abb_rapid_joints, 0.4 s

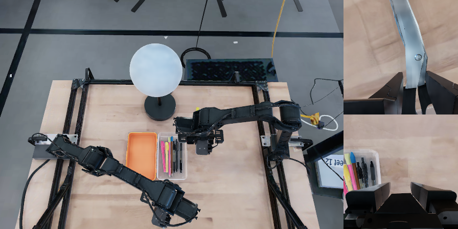R joints -6 107 75 -58 0 -95, 33 -118 81, 0 1 -100, 0 -100 -1, 35. L joints -26 145 134 -78 -1 83, -211 13 69, 0 -1 -100, 31 95 -1, 23. Camera -295 6 1051, 42 -1 -91, 1 -100 1
T_ROB_R: MoveAbsJ [-5.7,106.6,75.0,-58.2,-0.4,-94.9], vmax, fine, tool0;
T_ROB_R: g_MoveTo 35.4;
T_ROB_L: MoveAbsJ [-25.8,145.4,134.2,-77.9,-0.8,83.0], vmax, fine, tool0;
T_ROB_L: g_MoveTo 23.0;

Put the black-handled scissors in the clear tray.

T_ROB_R: MoveAbsJ [-17.8,92.2,57.9,-55.8,0.3,-107.5], vmax, fine, tool0;
T_ROB_R: g_MoveTo 36.4;
T_ROB_L: MoveAbsJ [-13.7,138.6,122.6,-74.1,-0.7,81.3], vmax, fine, tool0;
T_ROB_L: g_MoveTo 0.0;
